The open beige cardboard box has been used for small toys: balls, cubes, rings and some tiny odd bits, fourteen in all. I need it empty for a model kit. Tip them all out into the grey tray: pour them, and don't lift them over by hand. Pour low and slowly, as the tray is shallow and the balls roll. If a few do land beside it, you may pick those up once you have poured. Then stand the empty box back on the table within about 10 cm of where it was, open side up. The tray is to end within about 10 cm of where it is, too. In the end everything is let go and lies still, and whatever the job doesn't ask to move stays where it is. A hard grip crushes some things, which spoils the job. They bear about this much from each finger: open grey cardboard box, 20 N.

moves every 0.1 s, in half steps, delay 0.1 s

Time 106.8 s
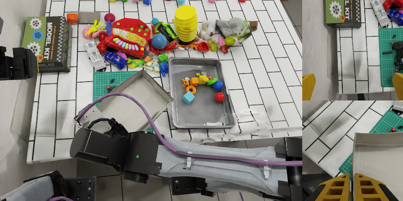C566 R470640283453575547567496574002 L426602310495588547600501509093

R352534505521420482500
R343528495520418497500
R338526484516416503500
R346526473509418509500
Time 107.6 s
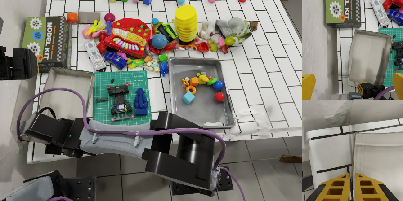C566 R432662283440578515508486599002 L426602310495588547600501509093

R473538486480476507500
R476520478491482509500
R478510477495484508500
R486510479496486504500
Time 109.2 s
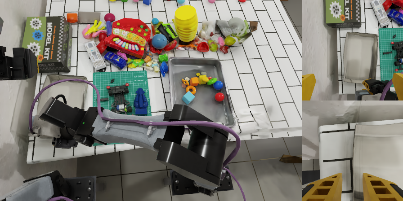C566 R437655283434575503499495600021 L426602310495588547600501509093

R543482481495494490500
R533508482493494488500
R525504484495494490500
R519498485495494492500
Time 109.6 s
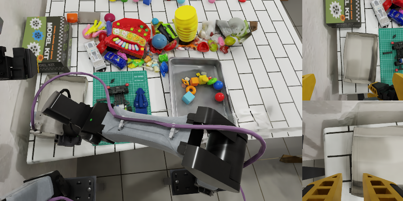C566 R441650283434575502498495600021 L426602310495588547600501509093

R517494487496494494500
R513492489498496496500
R508488493
R504486498
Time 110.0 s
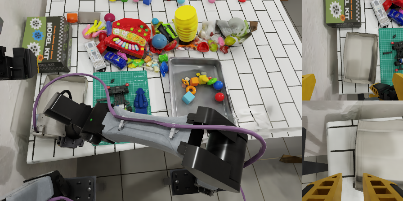C566 R443652282437578500496497600021 L426602310495588547600501509093

R500486498
R498492500
hold
hold
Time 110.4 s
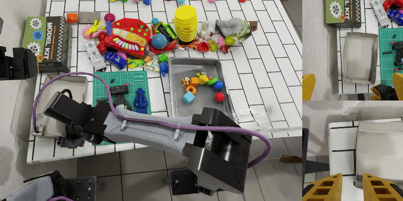C566 R444650281436577500496497600021 L426602310495588547600501509093

hold
hold
hold
hold
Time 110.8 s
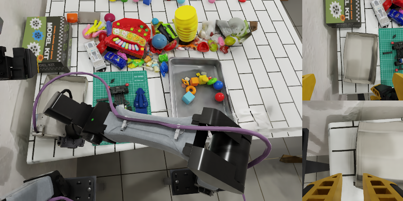C566 R444650281436577500496497600021 L426602310495588547600501509093

hold
hold
hold
hold
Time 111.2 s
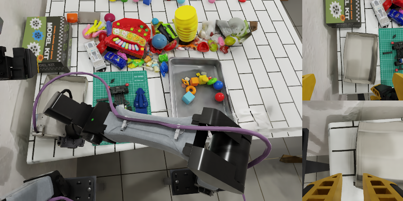C566 R444650281436577500496497600021 L426602310495588547600501509093

hold
hold
hold
hold
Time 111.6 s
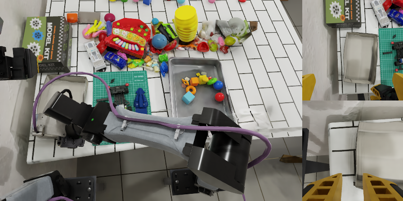C566 R444650281436577500496497600021 L426602310495588547600501509093

done
